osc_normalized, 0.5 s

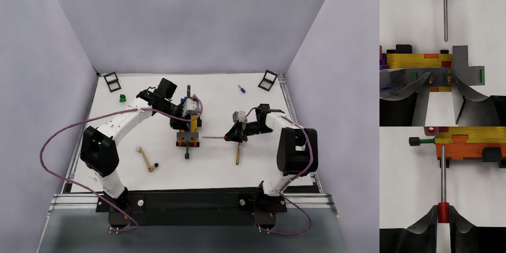R 276 -170 97, 3 93 -37, 100 -3 1, 16. L 294 12 175, -4 -76 -65, -100 4 2, 32. Camera -184 -1 961, 51 1 -86, 0 -100 -1

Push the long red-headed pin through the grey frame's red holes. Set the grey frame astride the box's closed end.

[0.000, 0.000, 0.000, 0.000, 0.000, 0.000, 1.00, 0.002, 0.001, -0.004, 0.004, 0.004, 0.000, 1.00]
